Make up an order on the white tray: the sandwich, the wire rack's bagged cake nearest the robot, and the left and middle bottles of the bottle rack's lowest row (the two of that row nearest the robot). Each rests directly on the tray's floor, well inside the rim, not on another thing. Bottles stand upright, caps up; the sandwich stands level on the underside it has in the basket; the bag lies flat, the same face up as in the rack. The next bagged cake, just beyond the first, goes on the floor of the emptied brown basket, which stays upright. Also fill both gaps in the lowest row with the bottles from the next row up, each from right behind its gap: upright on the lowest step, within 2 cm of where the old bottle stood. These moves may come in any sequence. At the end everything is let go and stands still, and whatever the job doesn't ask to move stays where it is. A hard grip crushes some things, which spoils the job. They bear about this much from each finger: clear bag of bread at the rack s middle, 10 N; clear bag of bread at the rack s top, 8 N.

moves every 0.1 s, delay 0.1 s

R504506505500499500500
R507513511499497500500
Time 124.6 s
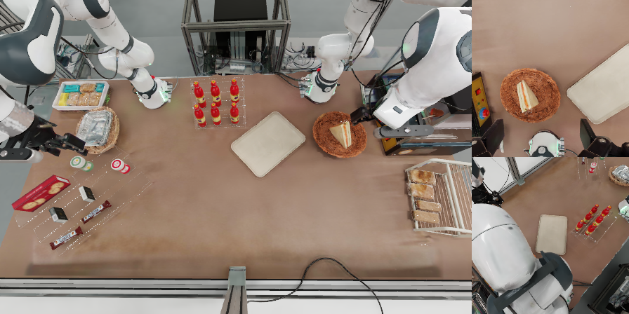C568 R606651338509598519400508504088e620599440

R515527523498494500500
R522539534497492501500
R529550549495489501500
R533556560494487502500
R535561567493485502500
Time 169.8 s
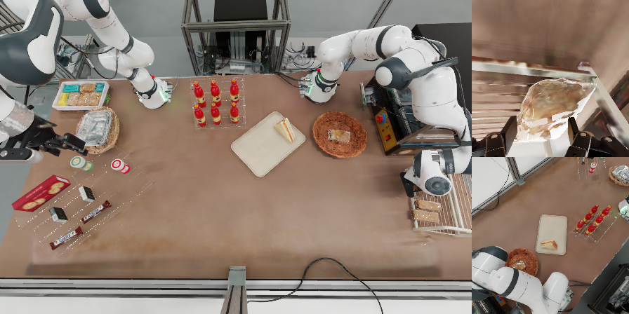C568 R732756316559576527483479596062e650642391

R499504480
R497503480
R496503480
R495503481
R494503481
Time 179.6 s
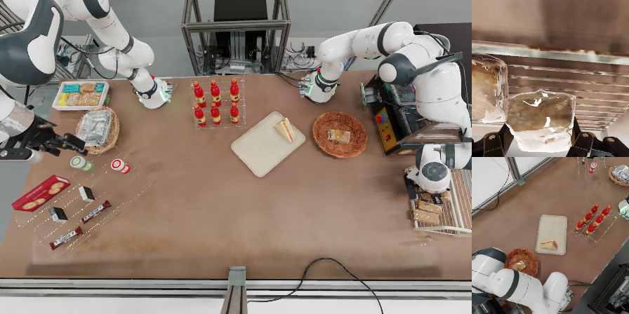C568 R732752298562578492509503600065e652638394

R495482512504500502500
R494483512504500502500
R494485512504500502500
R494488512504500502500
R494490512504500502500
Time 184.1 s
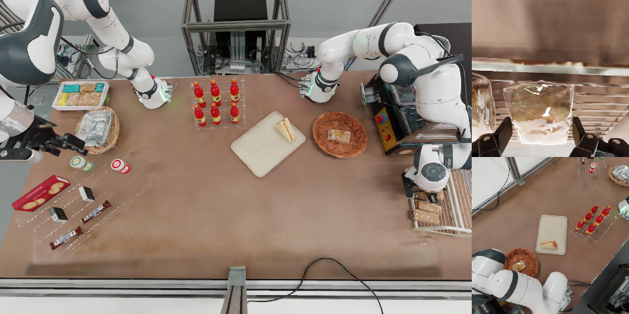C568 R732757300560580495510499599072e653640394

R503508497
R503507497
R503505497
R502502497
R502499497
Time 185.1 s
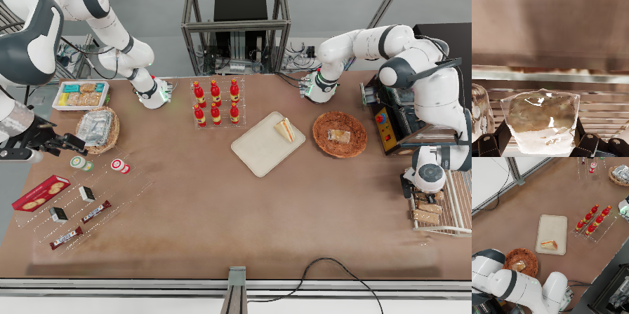C568 R732760300560579494511499599072e654642393

R500500501500500500492
R499501502
R498501502
R498501502
R498501502
R498501502
R498501502
R498501502
R498501502
R499501502
R499501502
R499501502
R499501502
R499501502
R499501502
R499501502
R499501502
R499501502
R499500502
R499500502
R499495502
R499489502
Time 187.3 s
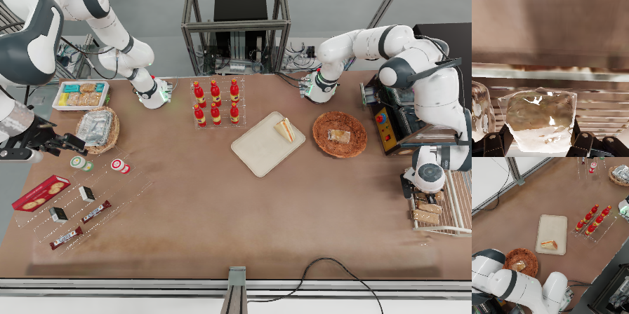C568 R733759299561579493511500599065e653641393

R499482501
R499474501
R500467499
R501462498
R501463498
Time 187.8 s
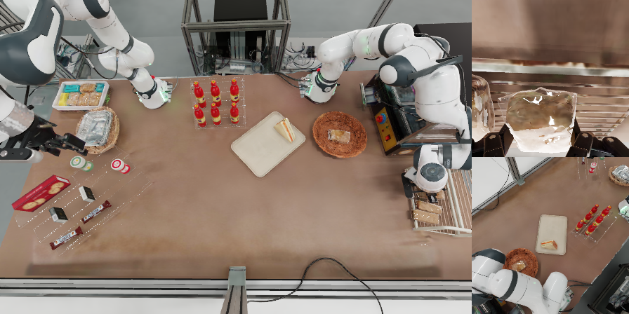C568 R732755300560580495510499599065e653639394

R500467498
R500475499
R501482499
R501487498
R502489498
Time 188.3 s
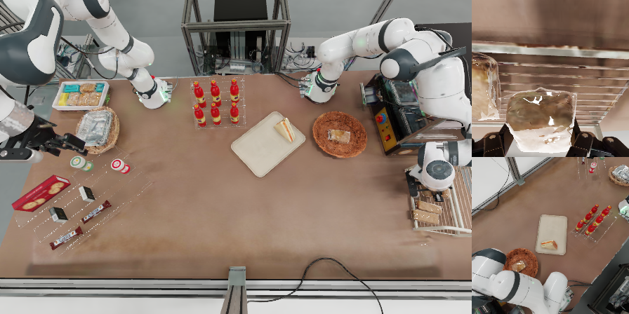C568 R732750301561579495510499599065e652635396

R502489497
R502489497
R503491498
R502494499
R501498500
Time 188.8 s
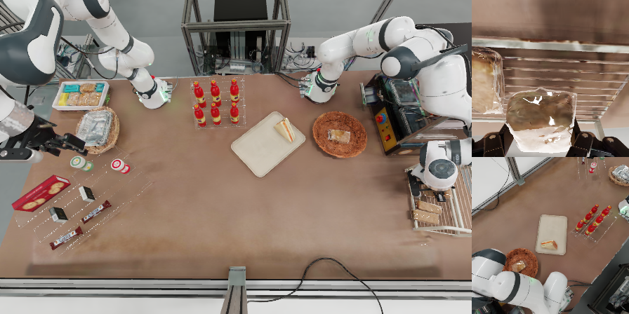C568 R732747300560579494511500599065e652634397

hold
R500503500
R500502500
hold
hold
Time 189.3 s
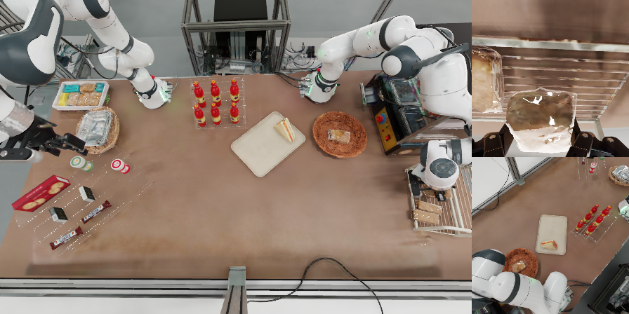C568 R732747300560580494511499599065e652634397

hold
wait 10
R492498500
R483495501
R463489505
R444483510
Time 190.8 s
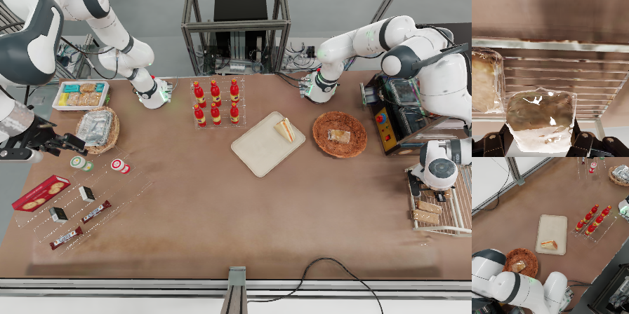C568 R730747299561579493512499599065e650632398

R425475516
R413468522
R408466527
R407466531
R409471535500496500500
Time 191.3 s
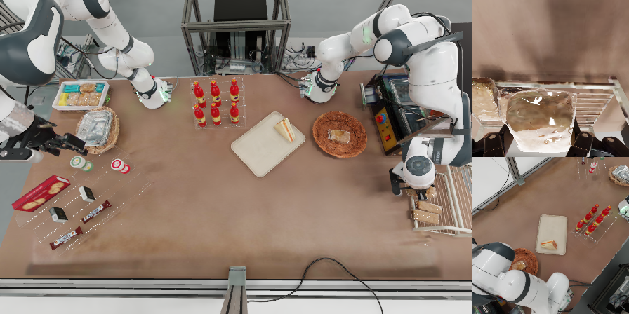C568 R700739301561579493512500599065e639622403

R411476537500494501500
R413483540500491502500
R413489541500489503500
R413494543500487504500
R413496544501485504500
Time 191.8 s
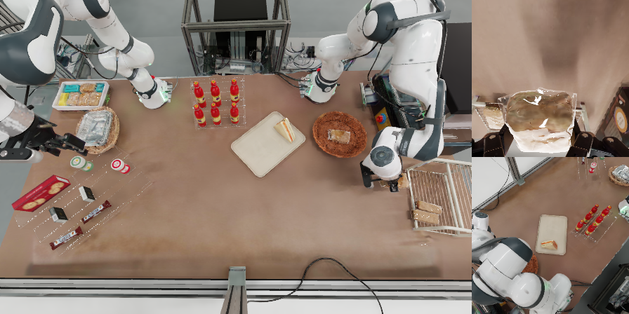C568 R668732311561579497504501600065e628612411

R412497544501485504500
R412496543501485504500
R413496542500485504500
R413496542500484504500
R414496542501484503500
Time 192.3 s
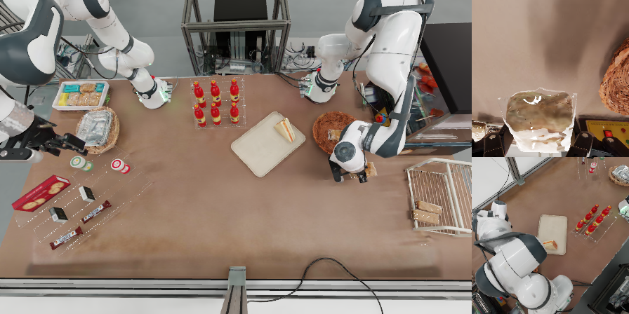C568 R635732324559580507487501599065e619610416

R414496542501484503500
R413495539501484503500
R413495536501484502500
R412495534502484502500
R411498533502484502500
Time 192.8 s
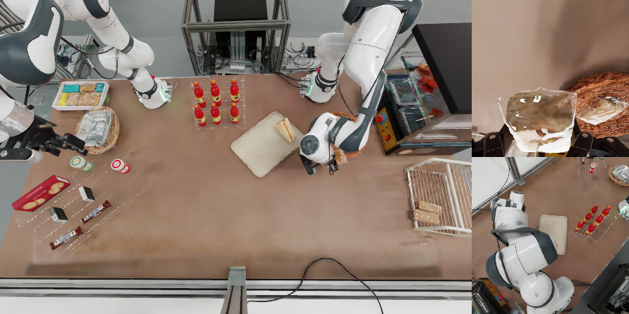C568 R604730339557581516469503595065e610610417

R409501532503484502500
R408504531504484501500
R407504531504484501500
R406505530505484501500
R407504530505484501500
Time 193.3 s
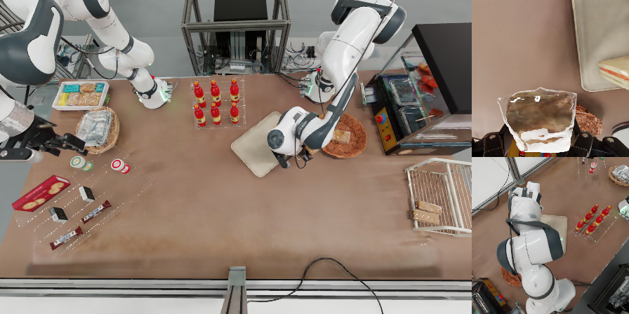C568 R572728351554580525454504589065e601615414

R409504530505484500500
R421514526505486500500
R432525522505488501500
R452542515505491501500
R469555511505493502500
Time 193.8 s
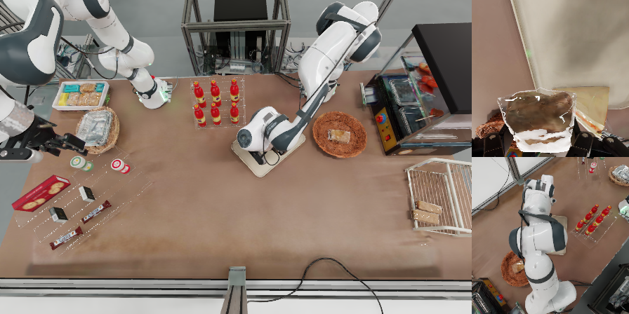C568 R547733360552579532443505582065e590625408

R481563507505495502500
R486567504504496503500
R489562502503497503500
R489556501502497503500
R489542500501498502500
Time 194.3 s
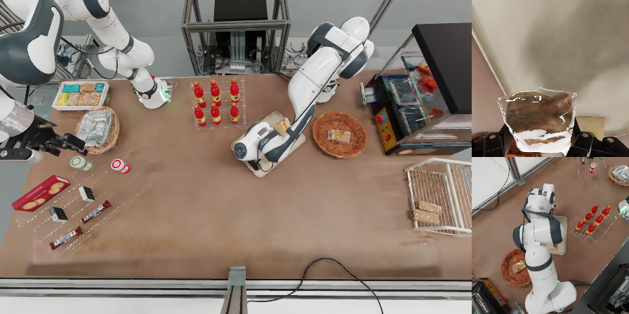C568 R545755362551578537440501580065e586635402

R489532498
R490523498
R490518497
R491513497
R492509498
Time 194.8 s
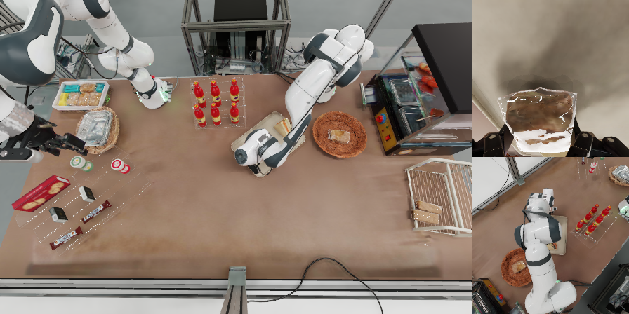C568 R544764362550578538439500579065e584641399

R492507498
R492505498
R492505498
R493505498
R494505499500500501519
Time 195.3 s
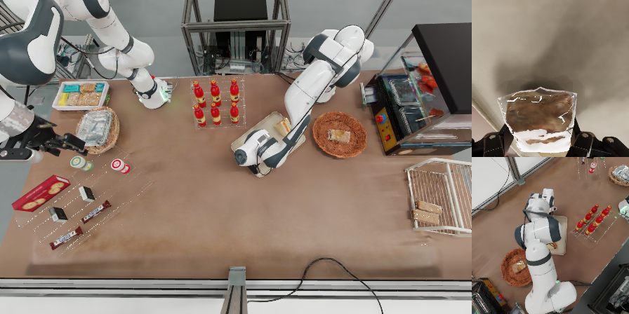C568 R544764361550578537439501579065e584642399

R495504500500500501519
R497503501500500501519
R499501501500499501507
hold
hold
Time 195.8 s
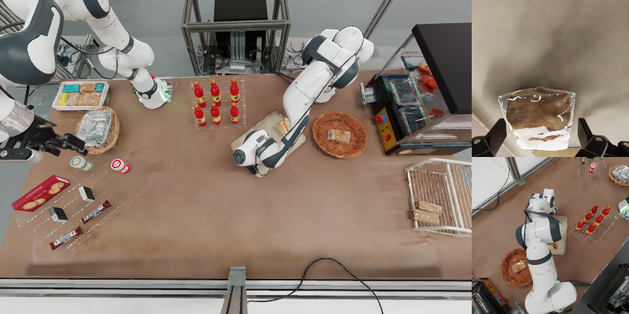C568 R542766361549579537440501580083e583643399

hold
R500499502
R500499502
R500499502
R500499502
R500499502
R500499502
R500499502
R500499501
hold
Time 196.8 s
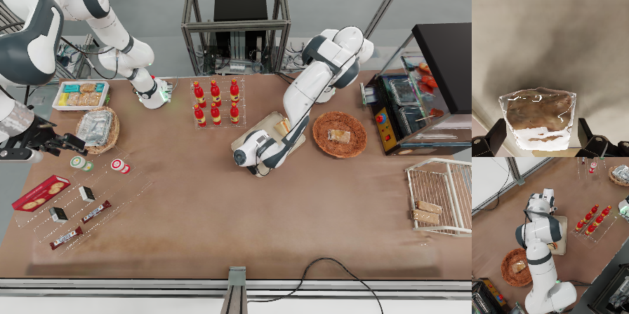C568 R542766361549579538439500579083e583642399

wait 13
R501490501
R501480501
R501456501
R503436501
R503416502
R502404503
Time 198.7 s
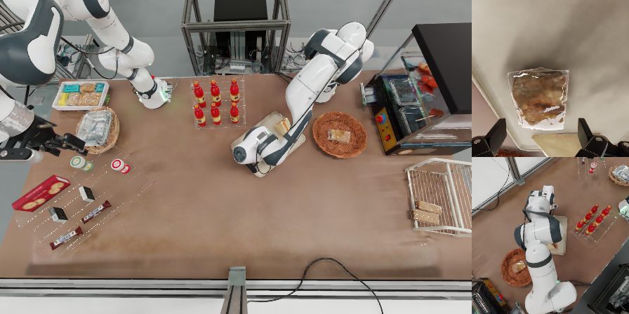C568 R541752361548579538438500578083e585635403

R486408510494496502472
R470417517487492506472
R449436526480485509472
R437451534475480512488
R428463537473476514500
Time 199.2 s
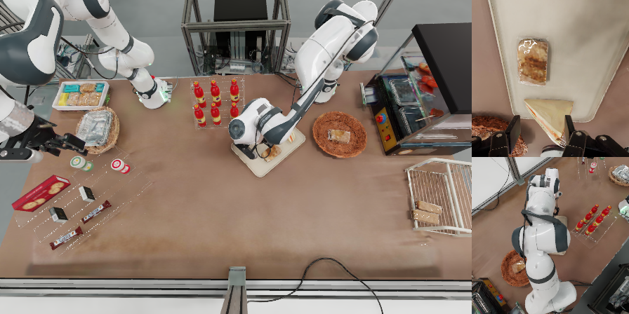C568 R527721366535589529428506569055e590619415

R426467538473474516500
R432471540476475516500
R438474542479476516500
R451482546485481514500
R461489550488484512500
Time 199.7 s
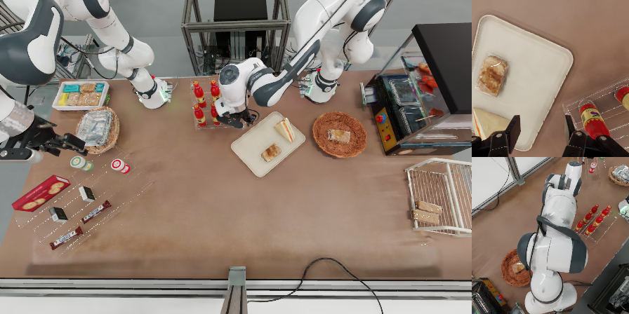C568 R499711383509599507409505540055e594607432

R474498554492489508500
R482504557495493506500
R489508556497496503500
R493509553499498502500
R496506541
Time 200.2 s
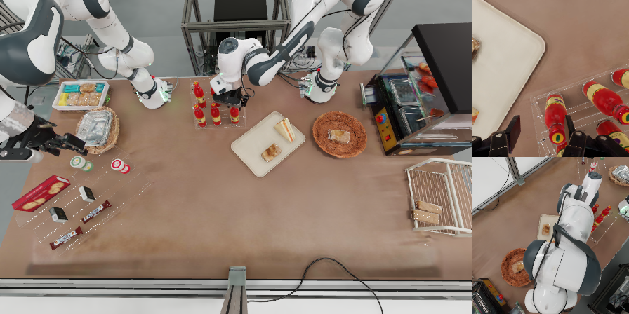C568 R493713405502600501405501531055e597603442

R496503530
R496499516
R495496507
R494495502
R493494500
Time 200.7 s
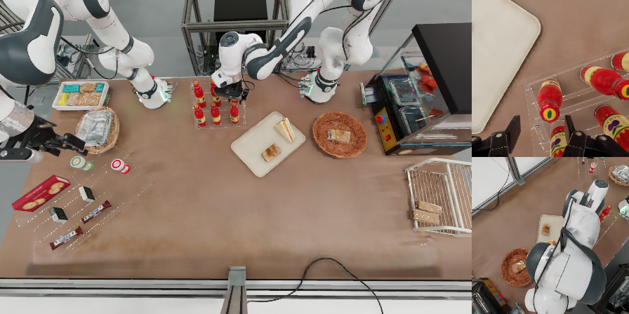C568 R493715413502600501405502531055e598602446

R493494500
R494494500
R495495500
R496496500
R497498499
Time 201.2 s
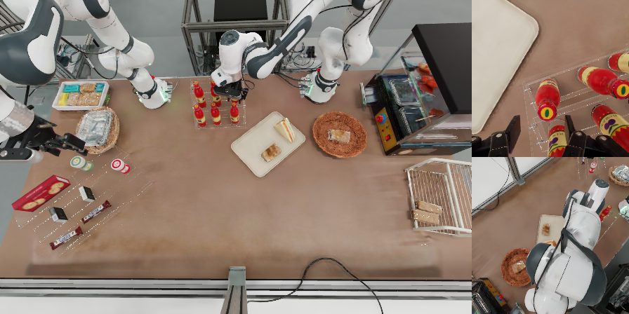C568 R492714413500600500405500531055e598602446

R498499499
hold
hold
hold
hold
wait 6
